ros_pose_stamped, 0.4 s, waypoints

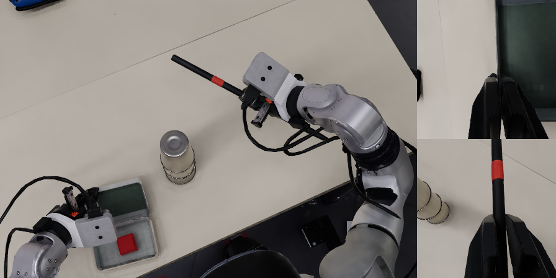R 331 -159 179, 61 42 -67, 57 -82 1, 11. L 314 143 76, 49 -61 -62, -70 14 -69, 2. Camera 81 29 939, 26 -12 -96, -43 -90 0
right_pose: {position: {x: 0.3310, y: -0.1590, z: 0.1793}, orientation: {x: -0.872, y: -0.276, z: -0.388, w: 0.117}}
right_gripper: {position: 0.0109}
left_pose: {position: {x: 0.3138, y: 0.1433, z: 0.0765}, orientation: {x: -0.491, y: 0.755, z: -0.432, w: 0.043}}
left_gripper: {position: 0.0020}

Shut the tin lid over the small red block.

right_pose: {position: {x: 0.2965, y: -0.0587, z: 0.2153}, orientation: {x: -0.777, y: -0.483, z: -0.342, w: 0.215}}
right_gripper: {position: 0.0000}
left_pose: {position: {x: 0.2869, y: 0.1449, z: 0.0965}, orientation: {x: -0.386, y: 0.712, z: -0.561, w: 0.173}}
left_gripper: {position: 0.0000}
